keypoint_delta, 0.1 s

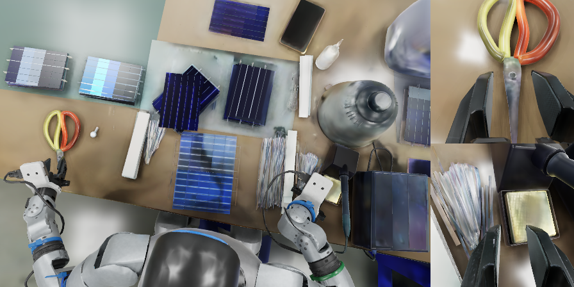R 267 814 0, 56 71 43, 79 -29 -54, 22. L -434 833 79, -12 56 82, 99 0 15, 34. Camera 864, 0 99 15, 100 0 0

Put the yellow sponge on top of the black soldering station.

R499503496505500495498501501 L499489498503498503494498500
